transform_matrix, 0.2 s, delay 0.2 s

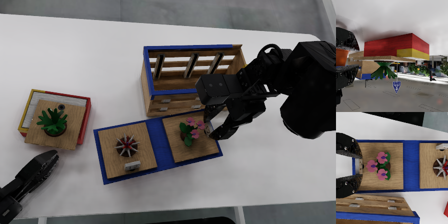R 407 -31 115, -3 21 -98, 98 17 0, 33. L 371 338 50, 74 -67 -7, 6 -4 100, 26. Camera 151 209 735, 43 -20 -88, -10 -98 17
right matrix: -0.171 0.985 -0.032 0.407 0.963 0.174 0.206 -0.031 0.209 0.005 -0.978 0.115; gripper: 0.033
left matrix: 0.670 0.060 0.740 0.371 0.743 -0.042 -0.668 0.338 -0.009 0.997 -0.073 0.050; gripper: 0.026

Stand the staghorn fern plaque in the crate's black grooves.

right matrix: -0.171 0.985 -0.033 0.407 0.963 0.174 0.206 -0.031 0.209 0.004 -0.978 0.115; gripper: 0.020
left matrix: 0.668 0.046 0.743 0.376 0.744 -0.044 -0.666 0.337 0.002 0.998 -0.064 0.055
